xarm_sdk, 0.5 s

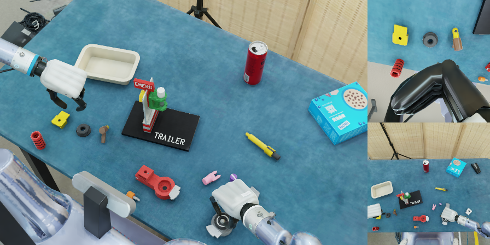R 286 -148 47, -44 19 -88, 47 88 -4, 19, tips -22 95 110, -42 110 137, -31 76 72, -48 78 65, -63 79 55. L 299 342 130, -30 -12 -95, 31 -95 2, 28, tips 9 94 114, 31 116 139, 28 79 84, 44 75 72, 59 76 62. Camera -125 -304 1135, 46 31 -83, 55 -83 0
right.set_servo_cartesian([286.2, -147.9, 47.4, -177.1, -28.6, 150.8])
right.set_gripper_position(152)
right.move_thumb(-21.7, 95.2, 110.2)
right.move_index(-42.0, 110.2, 136.6)
right.move_middle(-30.6, 76.4, 72.3)
right.move_ring(-47.6, 78.0, 65.1)
right.move_little(-62.7, 79.3, 54.7)
left.set_servo_cartesian([299.2, 342.2, 130.4, 178.9, 19.0, 17.9])
left.set_gripper_position(223)
left.move_thumb(9.0, 94.3, 114.1)
left.move_index(30.6, 116.3, 139.1)
left.move_middle(28.5, 79.1, 83.7)
left.move_ring(43.7, 74.6, 72.4)
left.move_little(58.9, 76.0, 61.9)

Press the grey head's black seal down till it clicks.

right.set_servo_cartesian([284.2, -151.0, 34.9, -176.9, -28.5, 150.8])
right.set_gripper_position(142)
left.set_servo_cartesian([299.3, 342.2, 130.2, 178.9, 18.9, 18.0])
left.set_gripper_position(280)
left.move_thumb(8.8, 94.8, 113.2)
left.move_index(30.6, 116.1, 139.0)
